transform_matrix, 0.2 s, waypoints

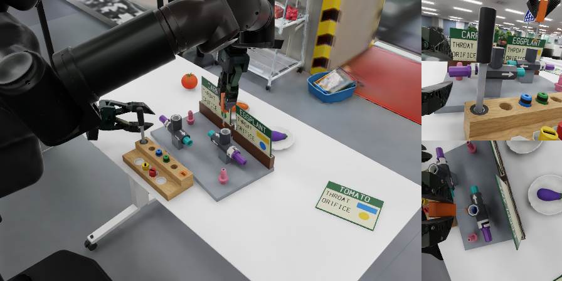R 506 -137 224, -12 6 -99, -41 -91 0, 22. L 425 107 85, 84 -47 -27, -30 1 -95, 36. Camera -183 -805 890, 53 56 -64, 73 -69 1
right matrix: 0.905 -0.409 -0.118 0.506 -0.405 -0.912 0.057 -0.137 -0.130 -0.004 -0.991 0.224; gripper: 0.022
left matrix: -0.446 -0.298 0.844 0.425 -0.885 0.005 -0.465 0.107 0.134 -0.955 -0.266 0.085; gripper: 0.036

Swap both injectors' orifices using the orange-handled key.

right matrix: 0.825 -0.554 -0.107 0.495 -0.549 -0.832 0.075 -0.138 -0.130 -0.003 -0.991 0.229; gripper: 0.000
left matrix: -0.446 -0.298 0.844 0.425 -0.885 0.004 -0.466 0.107 0.135 -0.955 -0.265 0.085; gripper: 0.037
